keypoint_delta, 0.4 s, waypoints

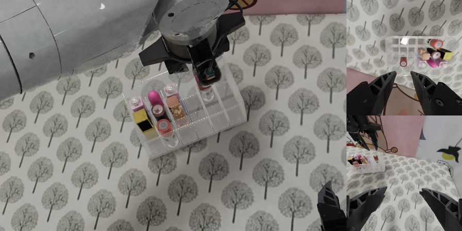R 115 581 178, -8 58 81, 99 -2 12, 79. L -93 595 400, -8 97 23, -95 -1 -32, 32. Camera 713, -19 87 45, 98 21 0

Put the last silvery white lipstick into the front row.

L500542498498500499506499502
